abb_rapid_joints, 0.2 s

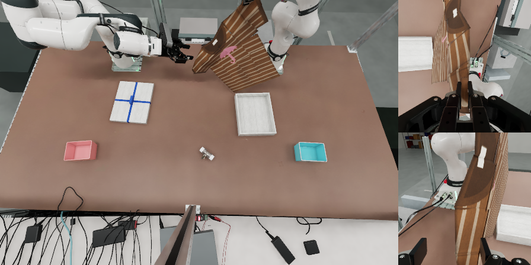R joints 130 -60 -83 -158 -28 179 -43, 193 -28 317, -26 87 -42, 96 27 -2, 70. L joints -42 2 -9 -66 -9 48 29, 227 187 606, -31 20 -93, -95 -12 29, 12. Camera 872 33 1034, -31 -1 -95, -2 100 0
T_ROB_R: MoveAbsJ [130.3,-60.1,-83.1,-158.1,-28.1,179.3,-43.0], vmax, fine, tool0;
T_ROB_R: g_MoveTo 70.3;
T_ROB_L: MoveAbsJ [-41.6,1.8,-8.8,-65.7,-8.7,47.7,29.2], vmax, fine, tool0;
T_ROB_L: g_MoveTo 11.7;

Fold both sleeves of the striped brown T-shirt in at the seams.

T_ROB_R: MoveAbsJ [136.0,-59.2,-86.7,-156.2,-28.8,182.5,-44.5], vmax, fine, tool0;
T_ROB_R: g_MoveTo 70.4;
T_ROB_L: g_MoveTo 0.0;
